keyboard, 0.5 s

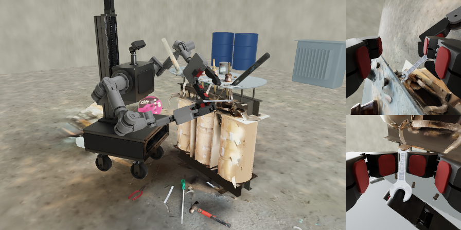R 281 505 1609, 94 -33 7, -7 2 100, 2. L 241 416 1584, 40 49 -77, -48 83 27, 106. Camera 1199, 0 34 94, 100 0 0

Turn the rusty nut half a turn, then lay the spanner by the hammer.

R> x2 L> a1 r1
